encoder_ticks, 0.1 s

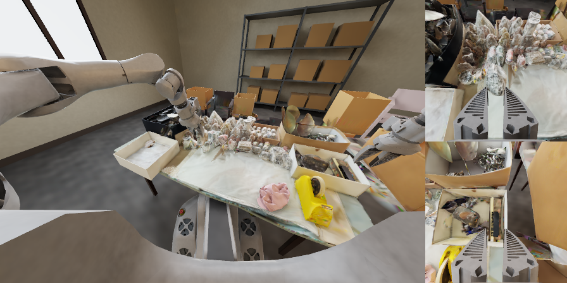R joints 69 -80 -163 -63 103 -70 0, 164 -685 180, 23 -10 -97, -41 -91 0, 48. L joints -11 47 93 -94 -134 56 44, 367 111 208, 40 -19 -90, -39 -92 2, 46. Base. Camera -234 23 587, 81 0 -58, 0 -100 -1
2828,1135,192,1330,3220,1248,2043,48,1919,2588,3105,983,529,2686,2552,46,0,0,2048

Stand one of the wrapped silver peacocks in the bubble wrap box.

2828,1135,192,1330,3220,1248,2043,50,1930,2674,3075,991,642,2759,2436,35,0,0,2048
